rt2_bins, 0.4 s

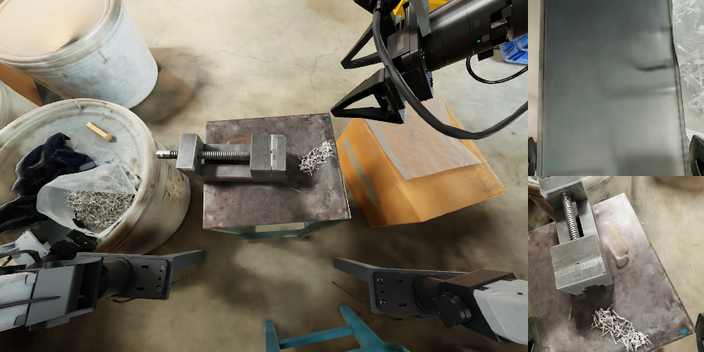R 303 -99 216, 9 68 -73, 96 -24 -11, 97. L 29 520 -109, 28 35 -89, 80 -60 2, 98. Camera 88 4 445, 30 4 -95, 5 -100 -2

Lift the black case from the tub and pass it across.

0 128 128 128 128 128 128 0 128 128 128 128 128 128 111
